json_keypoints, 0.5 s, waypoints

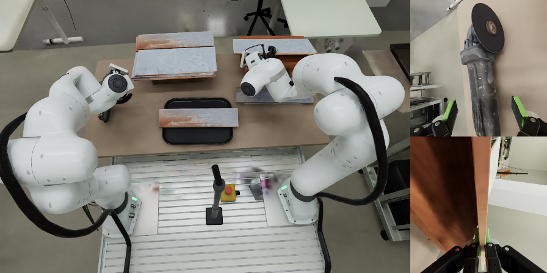R 613 -358 175, 81 -52 -27, 30 -3 95, 9. L 473 462 101, 43 44 -79, -5 -86 -51, 88. Camera -229 18 1069, 42 -1 -91, -6 -100 -2
{"right": {"points": [516.4, -295.3, 207.3, 608.8, -357.9, 160.7, 617.7, -358.7, 188.7]}, "left": {"points": [420.6, 409.6, 195.6, 469.7, 415.8, 73.8, 475.6, 508.4, 128.4]}}

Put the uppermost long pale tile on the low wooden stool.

{"right": {"points": [520.7, -309.4, 209.4, 614.3, -372.2, 167.0, 620.5, -372.7, 186.0]}, "left": {"points": [420.7, 409.7, 195.9, 469.6, 415.9, 74.1, 475.5, 508.1, 128.2]}}
